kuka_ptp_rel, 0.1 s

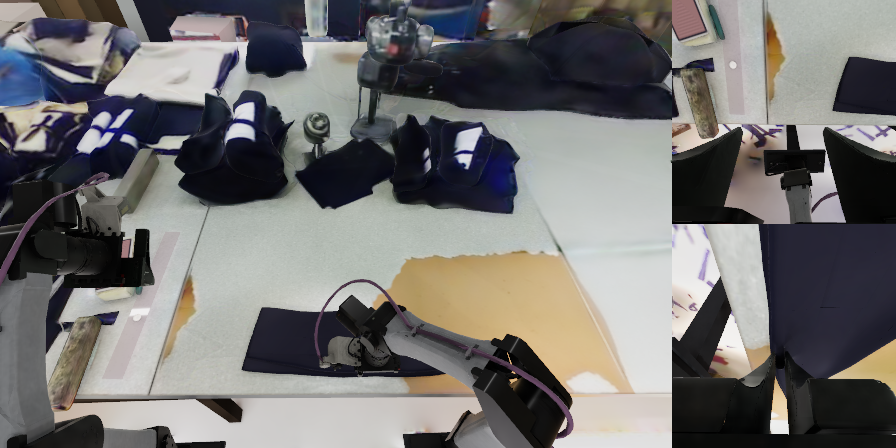R joints 44 90 53 -53 0 -46, 179 -174 49, 0 -1 -100, 100 -1 0, 9. L joints 11 84 111 -87 6 10, 275 348 327, 51 -1 -86, -2 -100 0, 87. Camera -60 -41 883, 63 -2 -77, -3 -100 0

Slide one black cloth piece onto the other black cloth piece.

R: PTP_REL {A1 -0.02, A2 -0.06, A3 -0.11, A4 0.05, A5 -0.08, A6 0.03}
R: GRIP(0.0)
